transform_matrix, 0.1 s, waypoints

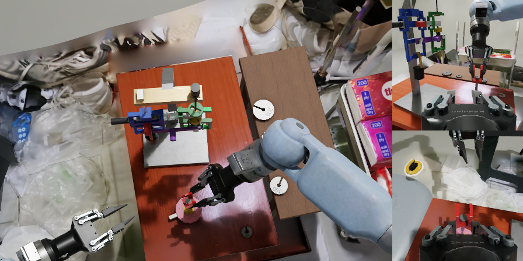R 318 -9 123, -19 68 -71, 96 27 1, 26. L 303 138 164, 40 -88 -26, -91 -41 0, 31. Camera 108 6 1352, 30 -4 -95, -13 -99 0
right matrix: -0.193 0.963 -0.185 0.318 0.682 0.268 0.681 -0.009 0.706 0.005 -0.708 0.123; gripper: 0.026
left matrix: 0.102 -0.912 0.396 0.303 -0.235 -0.409 -0.882 0.138 0.967 -0.003 -0.256 0.164; gripper: 0.031

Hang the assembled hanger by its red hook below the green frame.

right matrix: -0.202 0.963 -0.177 0.318 0.676 0.268 0.687 -0.010 0.709 0.019 -0.705 0.127; gripper: 0.000
left matrix: 0.105 -0.910 0.400 0.303 -0.235 -0.414 -0.879 0.138 0.966 -0.002 -0.258 0.163
